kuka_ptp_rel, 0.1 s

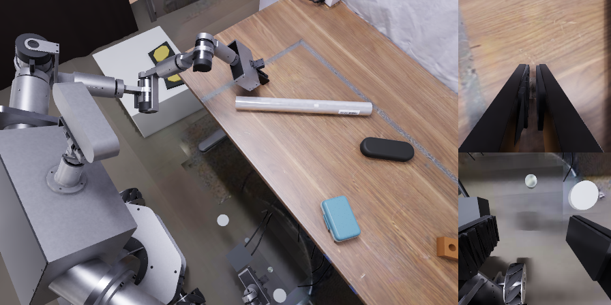R joints 119 -90 -58 -78 11 52 -9, 481 -411 -457, 23 0 -97, -3 -100 0, 72. L joints -14 87 -70 -74 -8 92 -19, 864 129 20, 59 -27 -76, -41 -91 0, 7. Base. Camera 395 -325 890, 22 31 -92, 82 -58 0

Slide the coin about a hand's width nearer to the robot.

L: PTP_REL {A1 0.32, A2 0.05, A3 0.05, A4 -0.58, A5 0.13, A6 0.16, A7 -0.09}
L: GRIP(5.1)
